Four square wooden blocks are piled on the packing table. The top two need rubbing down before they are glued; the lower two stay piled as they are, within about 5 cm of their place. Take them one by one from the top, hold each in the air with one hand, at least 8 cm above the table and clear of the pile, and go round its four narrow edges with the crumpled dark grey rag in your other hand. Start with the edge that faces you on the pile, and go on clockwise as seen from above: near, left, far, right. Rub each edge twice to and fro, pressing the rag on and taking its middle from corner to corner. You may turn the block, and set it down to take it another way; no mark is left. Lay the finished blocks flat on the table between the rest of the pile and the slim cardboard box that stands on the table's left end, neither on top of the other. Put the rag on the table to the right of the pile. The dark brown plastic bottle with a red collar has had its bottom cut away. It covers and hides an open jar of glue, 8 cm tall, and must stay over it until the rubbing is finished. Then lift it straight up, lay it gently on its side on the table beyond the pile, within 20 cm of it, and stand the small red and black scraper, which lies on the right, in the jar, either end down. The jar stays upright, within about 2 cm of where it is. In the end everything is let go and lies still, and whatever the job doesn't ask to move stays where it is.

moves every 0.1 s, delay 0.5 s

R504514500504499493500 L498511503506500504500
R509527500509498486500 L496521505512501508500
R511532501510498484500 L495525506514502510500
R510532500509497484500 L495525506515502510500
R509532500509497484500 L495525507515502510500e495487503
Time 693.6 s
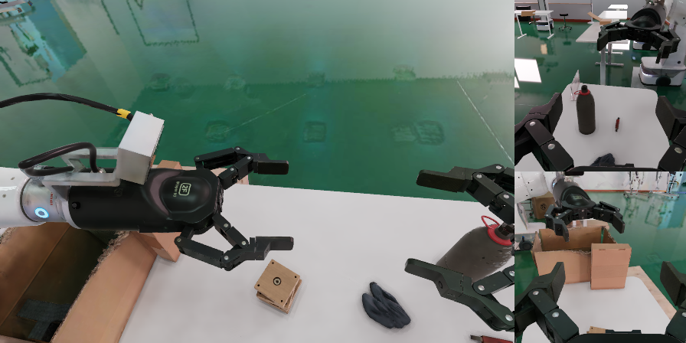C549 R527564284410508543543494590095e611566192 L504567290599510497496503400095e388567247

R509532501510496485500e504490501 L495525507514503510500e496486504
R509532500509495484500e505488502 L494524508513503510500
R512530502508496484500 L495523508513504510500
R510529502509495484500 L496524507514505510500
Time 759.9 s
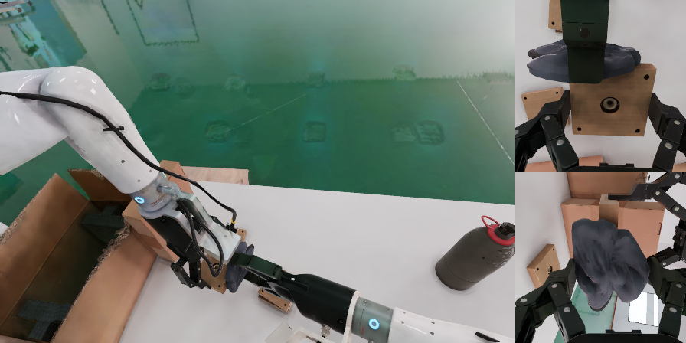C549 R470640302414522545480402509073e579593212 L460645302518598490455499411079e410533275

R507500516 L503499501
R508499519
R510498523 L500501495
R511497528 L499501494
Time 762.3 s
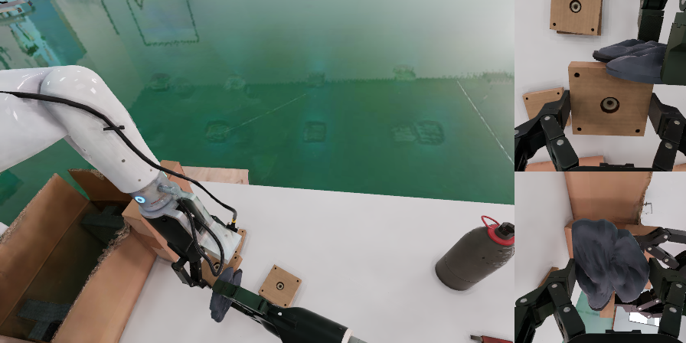C549 R464641289414522545480402510073e582595203 L461645302518598490455499411079e411531275

R516496538 L499501493
R508495524 L499501493
R508494524 L499501493
R511495530 L498501493
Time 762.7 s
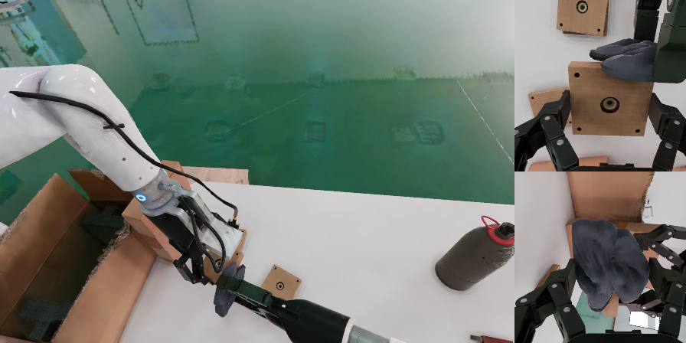C549 R466642293413523543480403510073e581594207 L462645304519598492456501410079e411530275

R509494525 L499501492
R505492502 L489512493498494503490
R507492487 L480523495498486505490
R515491483 L473529498499483507490
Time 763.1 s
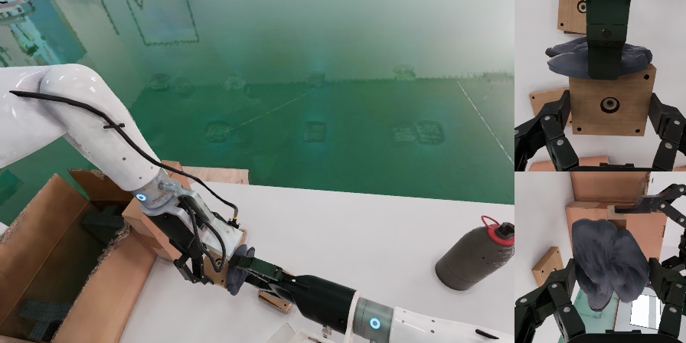C549 R471642303413523543479403510073e578592215 L462645304519598492456501410079e411530275

R526495485 L469529502500483509490
R519497493 L472528501500483508490
R507498498 L474528500500483508490
R500498499 L476528500500483507490
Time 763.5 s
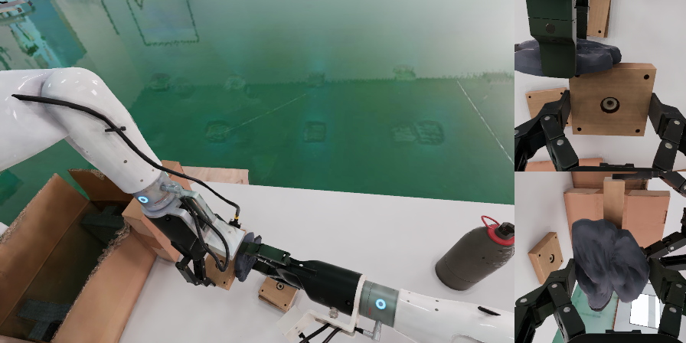C549 R475641308413522544480403509073e577590219 L462647303519598492462499407079e411530275

L478527500500484507490
L479526499500484507490
L481526499501484507490
L483529499502485507490
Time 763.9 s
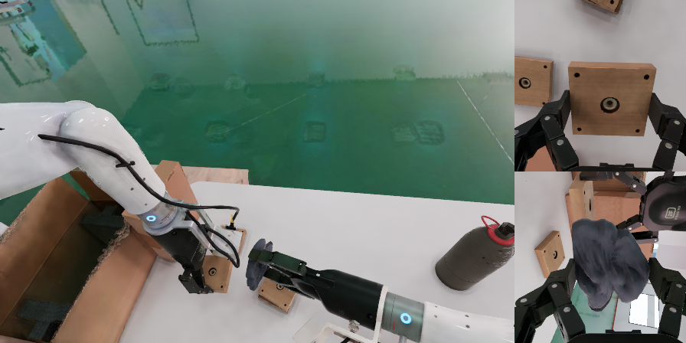C549 R481639304413522544480403509073e583589214 L455657304513599495489497401079e410534275

L485530499501487507490
L487521498500493505490
L489517499500498503490
L488518500
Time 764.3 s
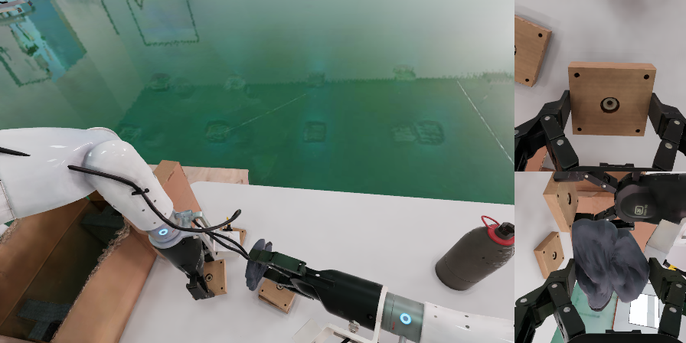C549 R481639304413522544480402509073e583589214 L450667304507600498516497401079e412537276

L488513499
L488508499
L488506500
L488505499500501503517
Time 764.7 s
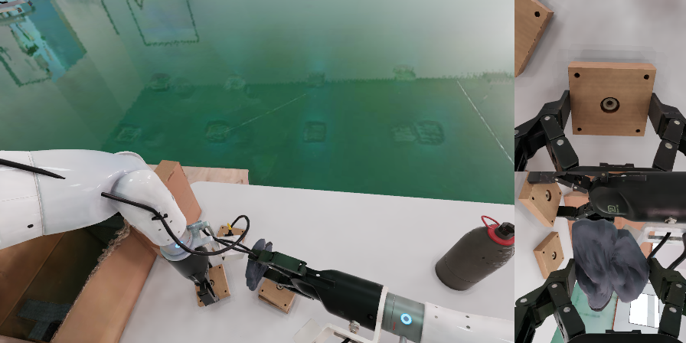C549 R481639303413522544480402509073e583589214 L449676304502600500532499405079e416542277

L489503499500501503517
L488503499500501502514
L487502499500501502505e496503498
L487502499
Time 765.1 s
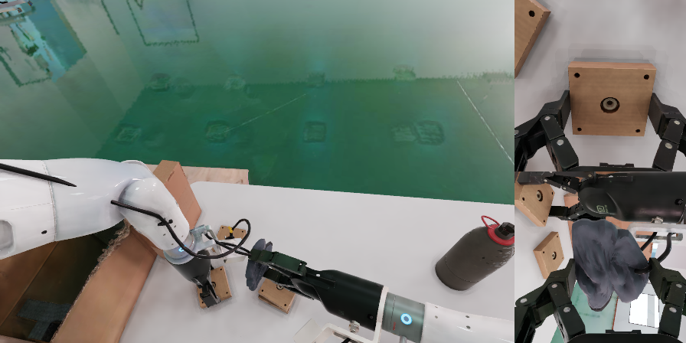C549 R481638303413522544480402510073e583589214 L449680304502600500532499405079e417545277

L487502498
L490502499
L496497499
L499493497500502501500
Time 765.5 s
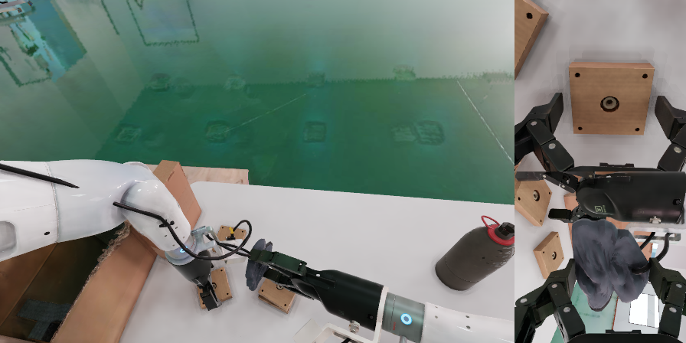C549 R481638303413522544480402510073e583589214 L449680305502600500531500405094e417545277

L500491498
L499492499500502500500
L499493498
L500493498500502500500
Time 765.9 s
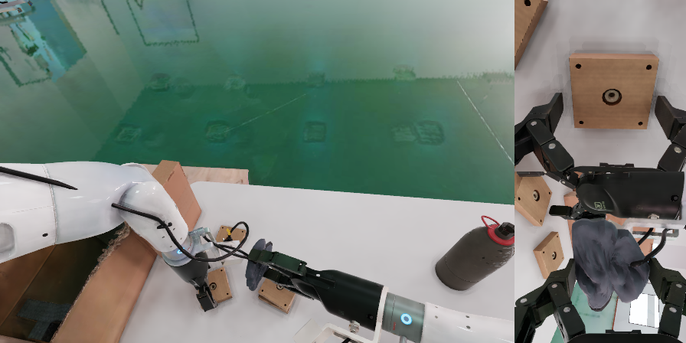C549 R481638303413522544480402510073e583589214 L447681304500600500531500405094e416545277

L500493498
L498496500500523501500
L498499501500544501500
L499499501500549500500
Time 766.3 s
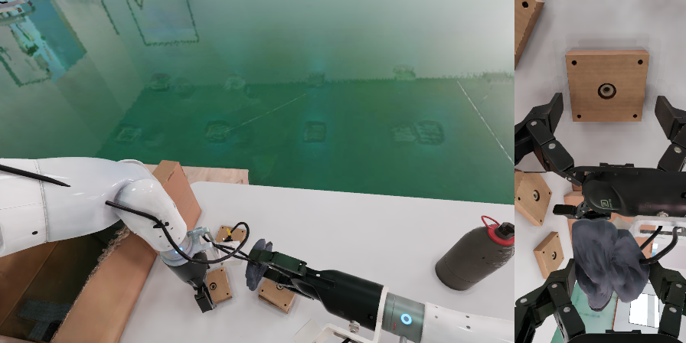C549 R481638303413522544480402510073e583589214 L447678303500600500529500404094e415543277

L500499500500549499500
L499500499500548500500
L499501499500548500500
L500500499500548500500e496507497
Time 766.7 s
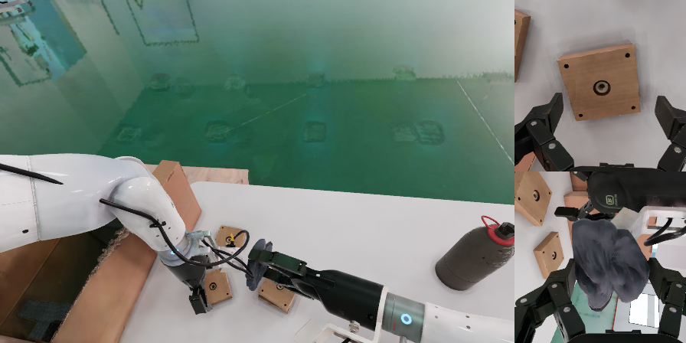C549 R481638303413522544480402510073e583589214 L447676302500600500503500400094e414542276

L499500499500547500500
L498501499500527500500
L498500500500505500500
hold
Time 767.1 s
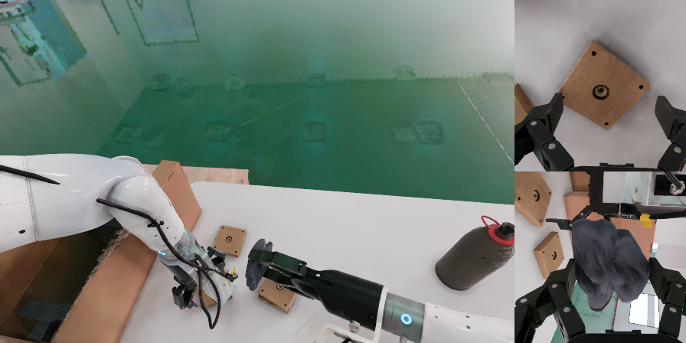C549 R481638303413522544480402510073e583589214 L447676302500600500433500426094e414542276

hold
hold
L502500504500499500500
L505501506500498501500
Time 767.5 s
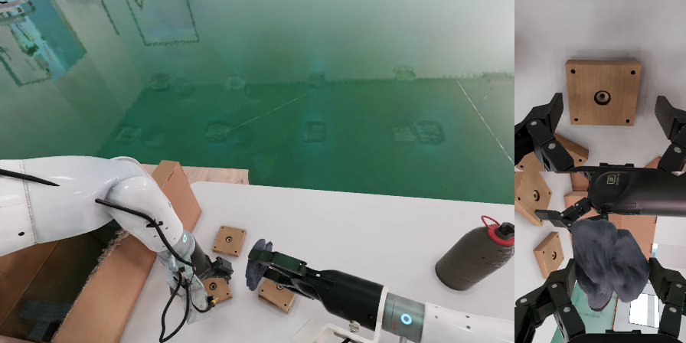C549 R481638303413522544480402510073e583589214 L447676302500600500405500469094e413544276

L506510503
L504518500
L501515498
L501509499
L501504500500500500460
L500502500500500500460
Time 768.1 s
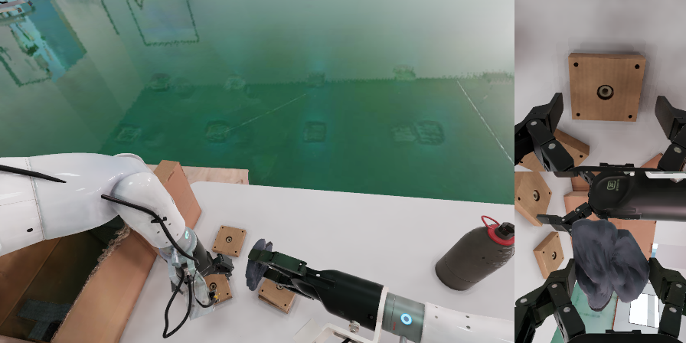C549 R481638303413522544480402510073e583589214 L448676304500600500406500467094e414544276

L501501500500501500460
L500501500500501500460
L500501500500500500460
L501501500500500500460
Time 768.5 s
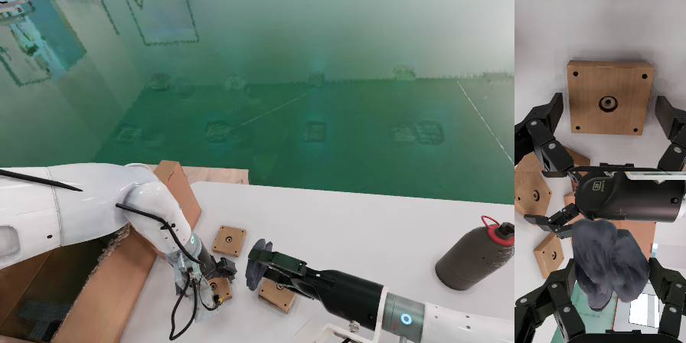C549 R481638303413522544480402510073e583589214 L448681304500600500406500467089e416548276

L502485500499494498490
L504469499499489497490
L505466502498485496490
L506472501497483496490
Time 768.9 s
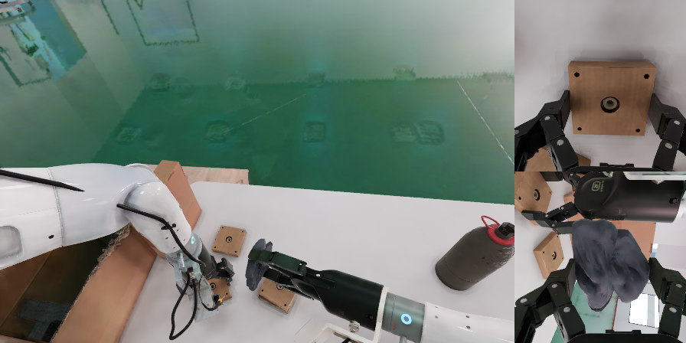C549 R481638303413522544480402510073e583589214 L448681304500600500406500467079e416547276

L506473501497482496490
L509472500497483496490
L510471500496482496490
L512471500496482496490
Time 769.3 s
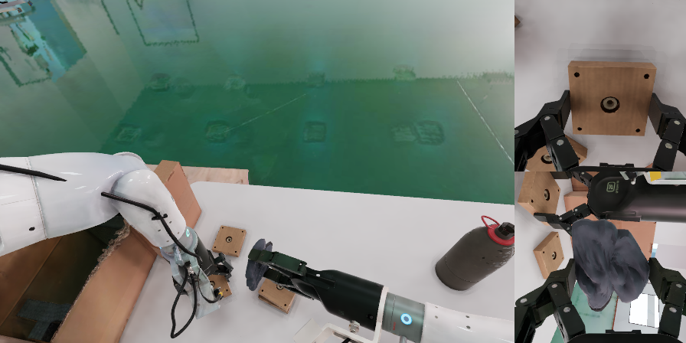C549 R481638303413522544480402510073e583589214 L449674303502600498410502457079e414544276

L513470500496482496490
L514470500496483497490
L516469500495483497490
L519468499495483496490
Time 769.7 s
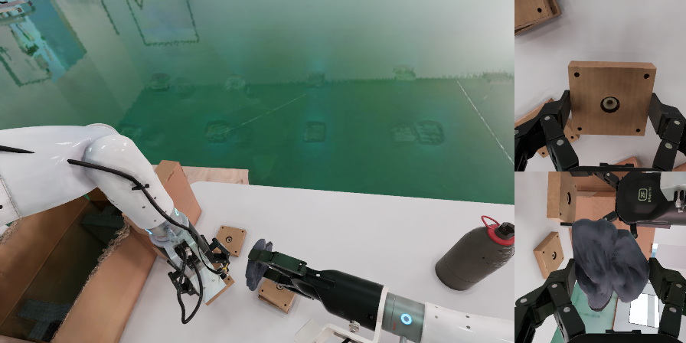C549 R481638303413522544480402510073e583589214 L453663303509599495425503434079e411538275

L512480500497491498490
L504493500
Le499504500
Le498504499
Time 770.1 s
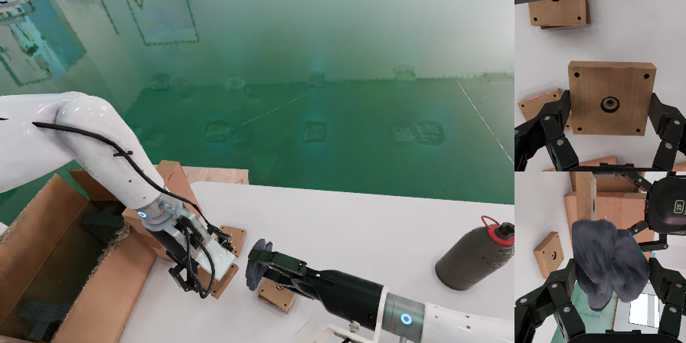C549 R481638303413522544480402510073e583589214 L458652302515598492445501416079e410533275

hold
hold
hold
hold
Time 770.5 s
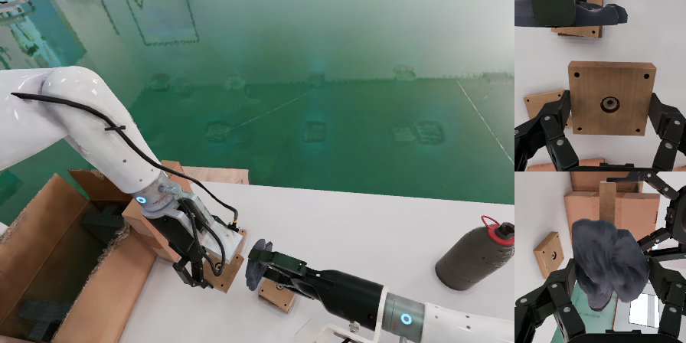C549 R481638303413522544480402510073e583589214 L462645302519598490455499411079e411530275

hold
hold
hold
hold
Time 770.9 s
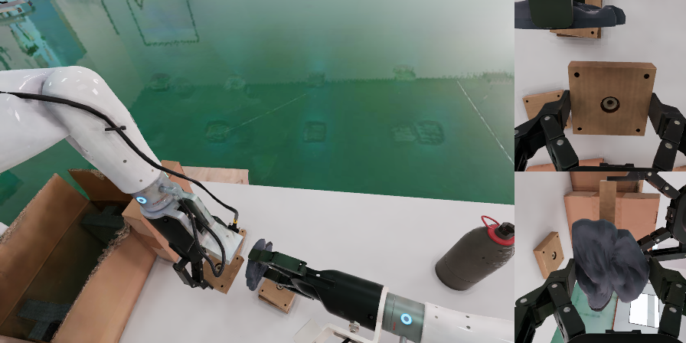C549 R481638303413522544480402510073e583589214 L462645302519598490455499411079e411531275

R487503508
R475506515
R479503511
R488503505
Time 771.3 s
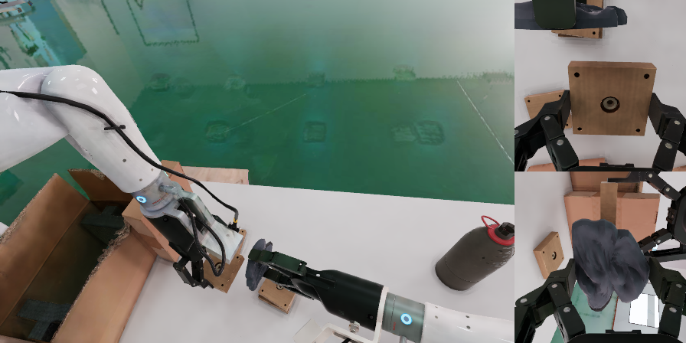C549 R481638303413522544480402510073e583589214 L462645302519598490455500411079e411531275

R492505504
R491502500
R494501496
R490500484
R486500474
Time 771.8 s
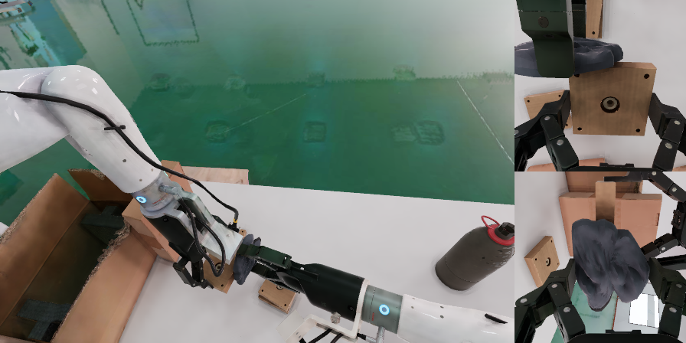C549 R475640307413521544481402510073e578591218 L462645302519598490455499411079e411531275

R482501466 L502499501
R482502465 L502499501
R485502471 L502499500
R486502473
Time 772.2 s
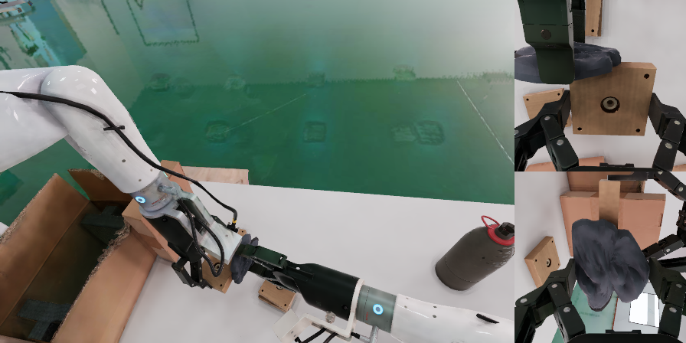C549 R473640307413522545481402510073e577592217 L461645302518598490455499411079e411531275

R484501471
R495502492
R508501518
R508500521
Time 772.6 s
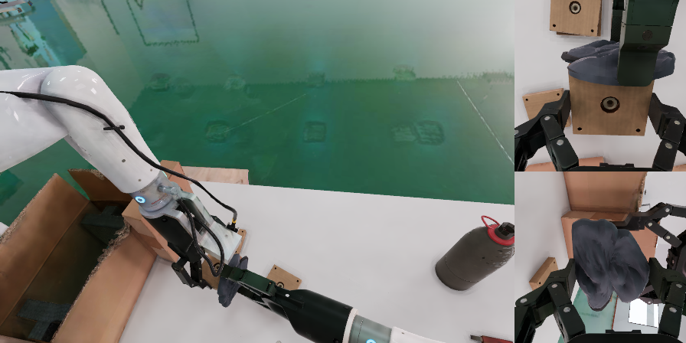C549 R467640295413522545481402509073e581594207 L461645302518598490455499411079e411531275

R508497523
R510498527
R515498537
R506497522 Le500495500
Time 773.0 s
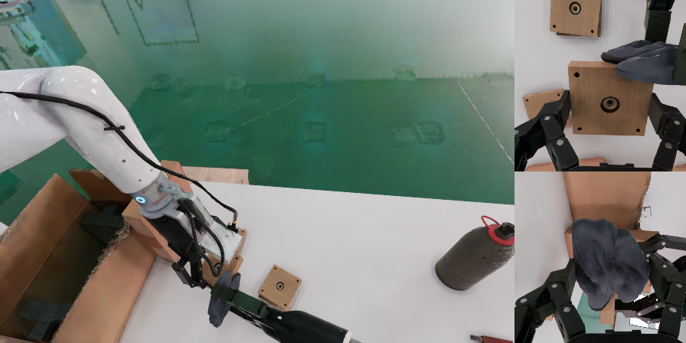C549 R465641289413522544480402510073e582595204 L461645302519598490455499411079e411531275

R506496521 Le500495500
R510497528
R508496524
R493496495
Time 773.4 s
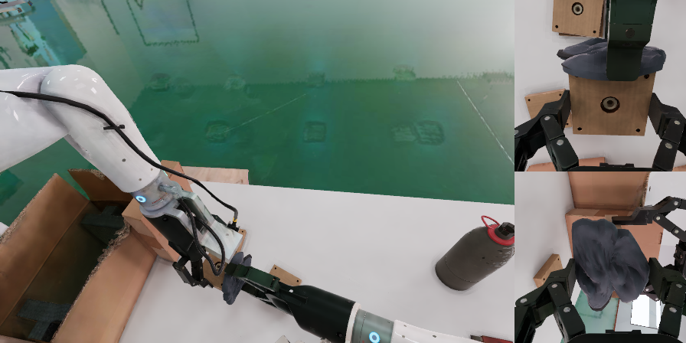C549 R470642300413523544480403510073e580593211 L462645303519598490455500411079e411531275

R483497474
R486499478
R487501477 L502500502
R484500470 L502500503
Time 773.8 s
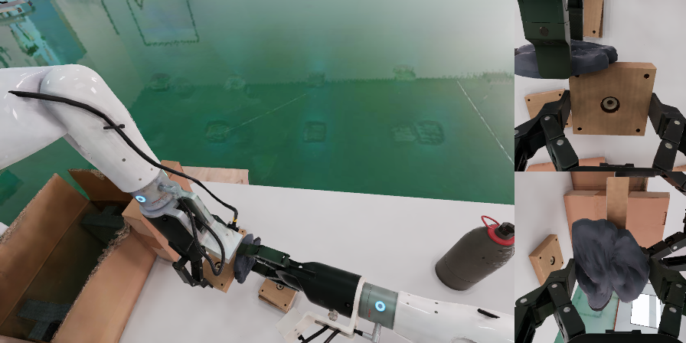C549 R475642309413523544480403510073e576591219 L462645302519598490455500411079e411530275

R479501462 L502499503
R487502477 L501499502
R486501476
R483500469
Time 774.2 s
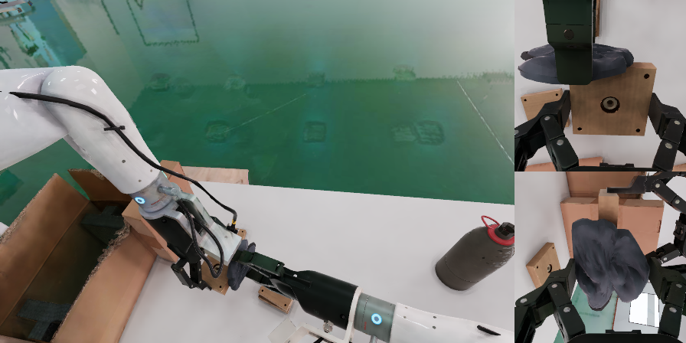C549 R472640304413522545481402510073e579592214 L461645301518598489455499411079e411530275

R485501474
R500502503
R510501524
R508499521
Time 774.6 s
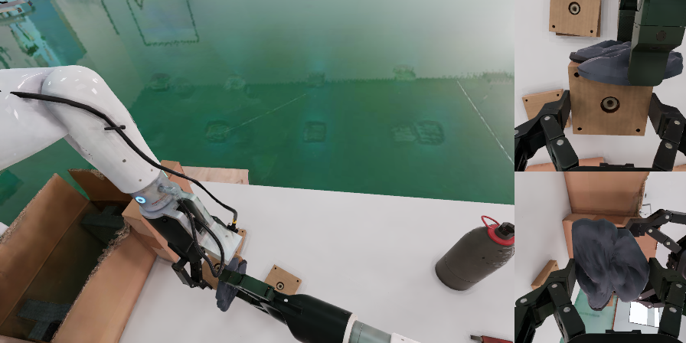C549 R467640294414522545480402510073e582594206 L461645302518598490455499411079e411530275

R508497523 L499501497
R510498528 L498501497
R515498537 L499501498
R507496522 L499501498
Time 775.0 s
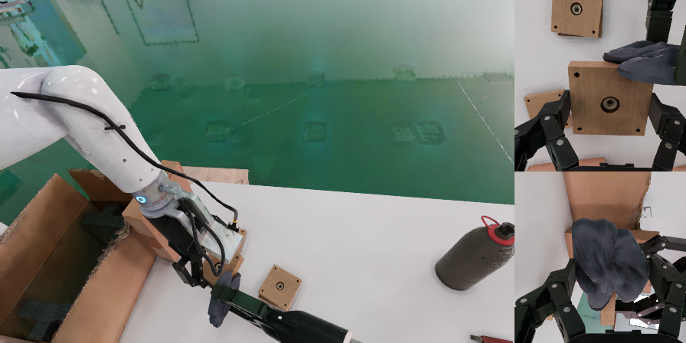C549 R465641289413522544480402510073e582595204 L462645303519598490455500411079e411530275

R506496521
R510497528
R508496524
R504494501 L490511501500492502490
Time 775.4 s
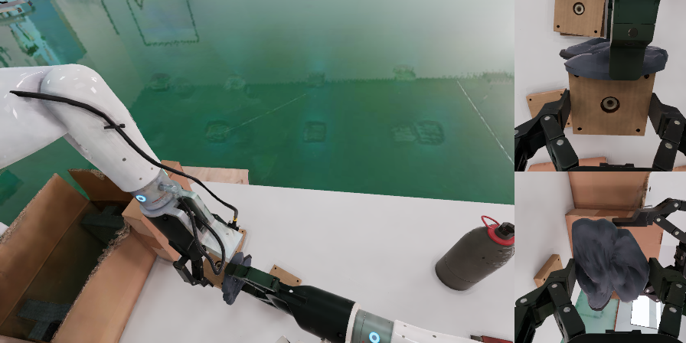C549 R470642300413523544480403510073e580593211 L462645303519598490455500411079e411530275

R505494486 L481521502500485505490
R516496484 L475526506501483507490
R525498485 L477526508501483507490
R517498492 L479525507501483506490
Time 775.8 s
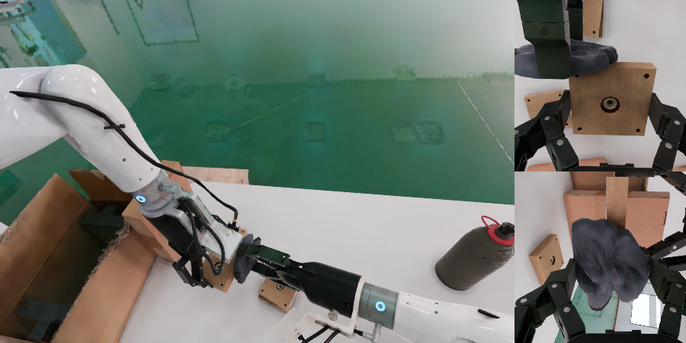C549 R475642309413523544480403510073e576591219 L462645302519598490455499411079e411530275

R505499498 L481525506501483506490
L483524506502483506490
L485524506502483506490
L487523505502484506490
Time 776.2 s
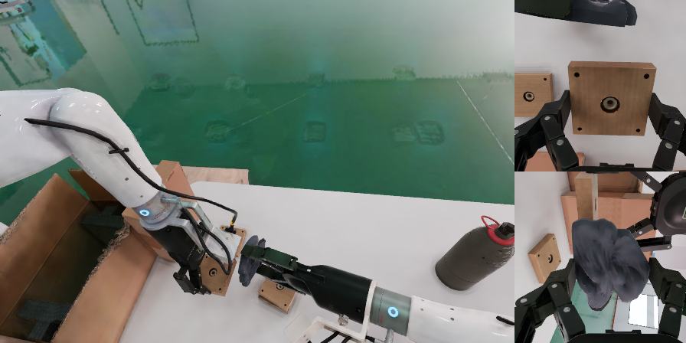C549 R479639305413522544480402509073e580590216 L456653302514599492475496403079e409532275

L489523505503483506490
L491526505503484505490
L493527505503487504490
L494518505502493503490
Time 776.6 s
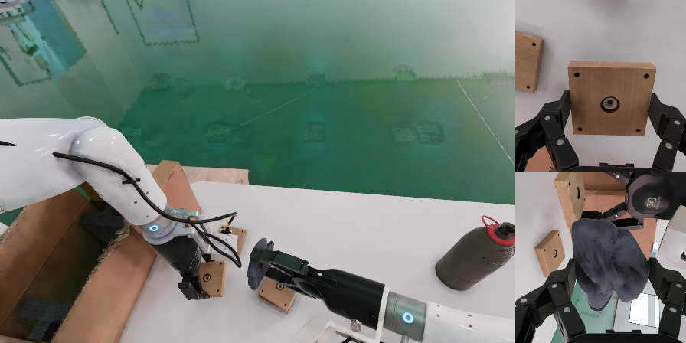C549 R482639304413522544480402510073e583589214 L450663303508600495501495400079e410536275

L496514505
L497515506
L497511503
L497506504
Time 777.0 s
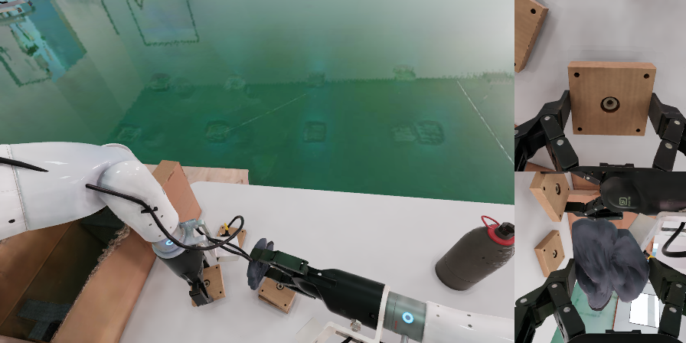C549 R482639304413522544480402510073e583589214 L447673303502600499527498404079e413540276

L496504506
L496503505502500501516
L497501505502500500516
L497500505501500500514
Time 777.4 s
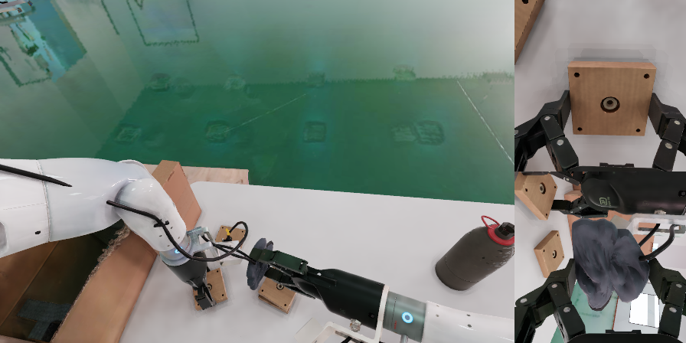C549 R482639304413522544480402510073e583589214 L447679303500600499530499405079e416544277

L495500505501499501505
L496500504
L496500504
L497500503
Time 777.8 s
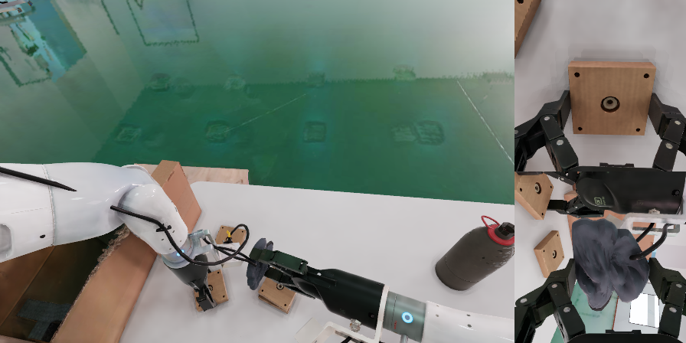C549 R482639304413522544480402510073e583589214 L447681303500600500530500405084e416545277

L500496502500501500500
L502492500
L503491500500501500500
L503492500
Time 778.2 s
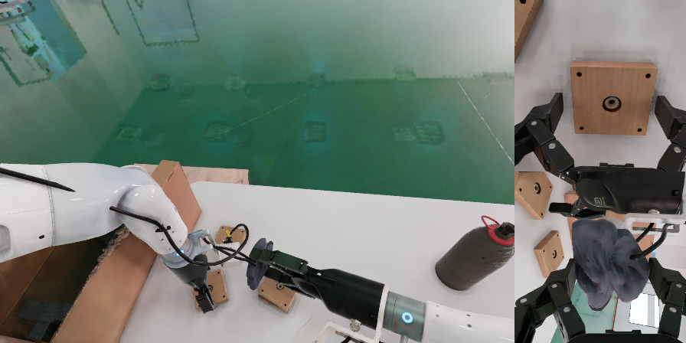C549 R482639304413522544480402510073e583589214 L447681303500600500530500405093e416545276

L503493500500501500500
L503493500500502500500
L503493500
L502495500500522500500
